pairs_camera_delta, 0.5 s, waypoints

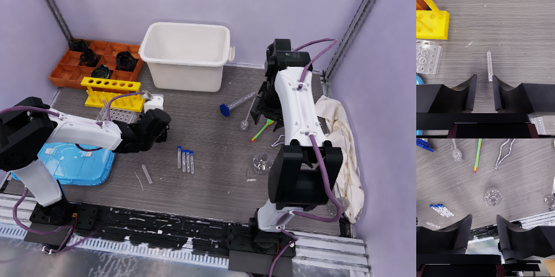R 173 -46 764, 12 31 94, 89 38 -24, 51. L -176 -35 935, 7 -41 91, 100 9 -4, 31. Camera 828, 0 -53 -85

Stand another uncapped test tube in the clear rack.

R: position x=+0 y=+0 z=+0 grip=-1 | L: position x=+15 y=-6 z=+3 rotation rx=+5.0 ry=-1.3 rz=-3.5 grip=+1
